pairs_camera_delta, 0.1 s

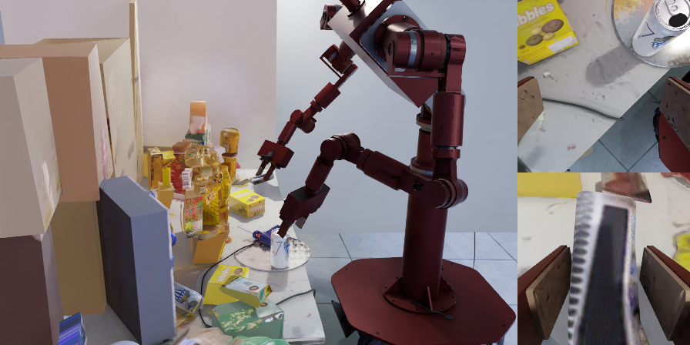R 16 13 2462, -50 86 -11, -64 -28 71, 41. L 91 155 1711, -33 76 56, 64 -25 72, 74. Camera 934, 0 -94 -34

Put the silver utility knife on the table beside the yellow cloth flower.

R: position x=+0 y=+34 z=+25 rotation rx=-0.1 ry=+1.0 rz=+0.4 grip=-41 | L: position x=+0 y=+0 z=+0 grip=-1
